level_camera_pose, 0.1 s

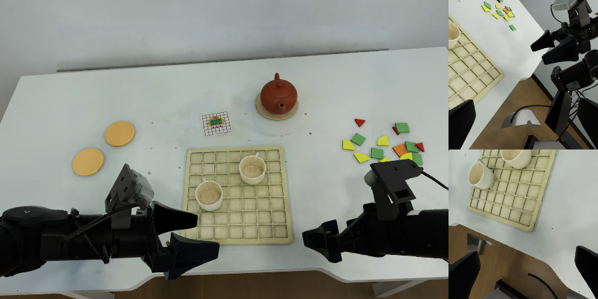R 140 520 164, -55 79 27, 82 47 32, 100. L -71 463 148, 89 43 14, 42 -65 -63, 100. Camera 630, -6 84 53, 100 7 0
R535630291445579527582547532100 L482616287589543514542435437100

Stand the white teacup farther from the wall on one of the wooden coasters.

R537630293447580527584545530060 L482617288586549515547437438084
